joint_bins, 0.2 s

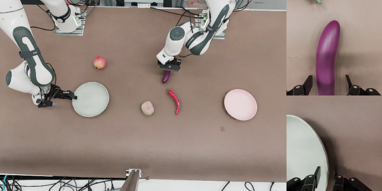R joints 6 29 -2 -120 50 139 -36, 556 -401 29, -1 49 -87, -3 -87 -49, 30. L joints -24 18 -19 -140 10 155 -45, 336 184 30, -1 0 -100, -13 -99 0, 65. Camera 873 32 1037, -32 0 -95, -2 100 0

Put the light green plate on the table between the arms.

128 128 128 127 128 129 127 0 133 118 122 127 119 118 136 187
